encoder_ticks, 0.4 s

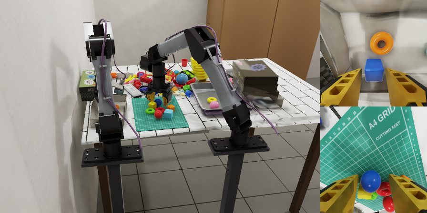R joints 37 128 101 -63 0 69, 341 22 25, -2 -1 -100, -53 -85 2, 57. L joints 7 114 81 -57 0 100, 361 278 34, -1 1 -100, -100 5 1, 45. Camera -756 165 603, 87 -12 -48, -13 -99 0
2464,3510,3192,1329,2048,2828,57,2129,3350,2967,1400,2045,3185,45

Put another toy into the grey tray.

2462,3510,3193,1338,2047,2826,57,2129,3350,2967,1400,2045,3185,46
